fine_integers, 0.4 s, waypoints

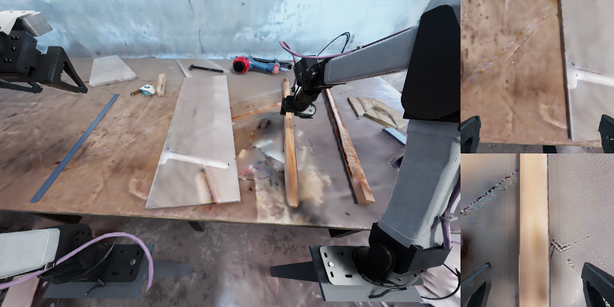R 509 -259 68, 47 -10 -88, -20 -98 0, 70. L 274 354 313, 47 0 -88, 0 -100 0, 90. Camera -14 0 464, 62 1 -78, 1 -100 0
50911,-25938,6842,29788,-2988,7619,6959,27400,35421,31286,-30459,76,-7547,8960

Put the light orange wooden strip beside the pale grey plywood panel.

50995,-25656,2088,29790,-2993,7597,6828,27400,35420,31287,-30459,76,-7548,8960
